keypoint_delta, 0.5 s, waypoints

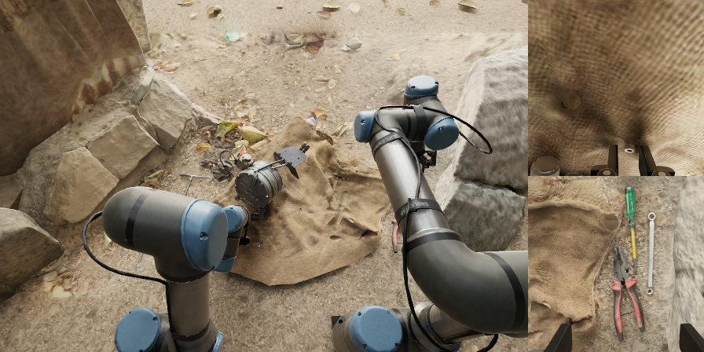R 445 828 566, 21 97 -14, 92 -24 -31, 87. L -90 1089 538, 4 89 45, -100 1 7, 21. Camera 1110, -1 83 55, 100 1 0

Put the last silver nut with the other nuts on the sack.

R501501499495501502503499499 L500498502521500499479500501
